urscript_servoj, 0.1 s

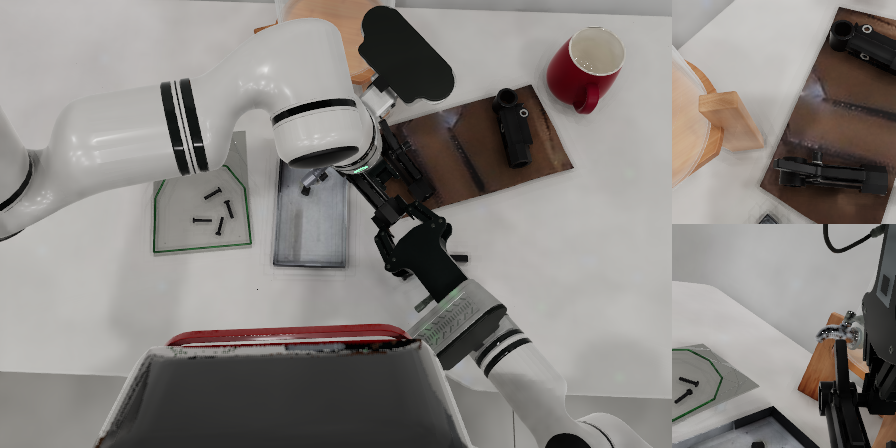R joints -9 99 -153 -87 71 -27 -69, 326 -87 106, 81 46 -37, 58 -74 35, 30. L joints -82 -109 137 69 -58 -70 -29, 383 -59 145, 28 -18 -94, -75 -65 -10, 10. Camera 105 -15 796, 29 0 -96, -1 -100 0
servoj([-0.1590, 1.7282, -2.6772, -1.5271, 1.2414, -0.4667, -1.2015]) # right
rq_move(132) # right
servoj([-1.4243, -1.8998, 2.3893, 1.1980, -1.0146, -1.2219, -0.5068]) # left
rq_move(213) # left

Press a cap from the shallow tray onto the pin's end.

servoj([-0.1572, 1.7275, -2.6772, -1.5263, 1.2410, -0.4699, -1.1990]) # right
rq_move(255) # right
servoj([-1.4237, -1.8985, 2.3910, 1.2008, -1.0132, -1.2239, -0.5178]) # left
rq_move(167) # left
